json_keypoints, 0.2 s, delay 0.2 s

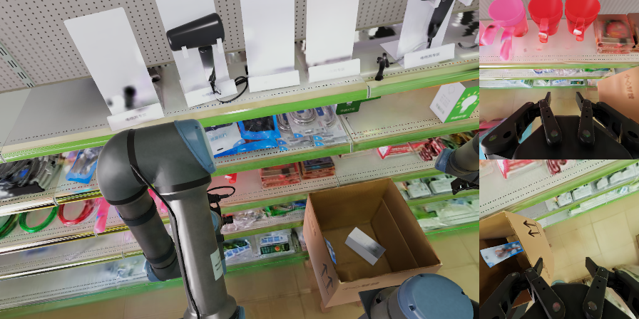R 376 -788 -129, 8 -3 -100, -34 -94 0, 87. L 425 175 -102, 44 0 -90, 1 -100 0, 57. Camera -84 46 914, 62 0 -79, -13 -99 -10
{"right": {"points": [366.5, -784.6, -9.5, 394.0, -737.7, -129.2, 357.8, -838.7, -128.9]}, "left": {"points": [372.5, 174.4, 5.8, 425.2, 136.4, -102.1, 424.8, 213.2, -102.0]}}

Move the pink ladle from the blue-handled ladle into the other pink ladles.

{"right": {"points": [366.6, -784.6, -9.6, 394.0, -737.7, -129.3, 357.7, -838.7, -129.0]}, "left": {"points": [366.0, 314.1, 2.0, 431.4, 273.9, -98.9, 430.9, 355.2, -98.8]}}
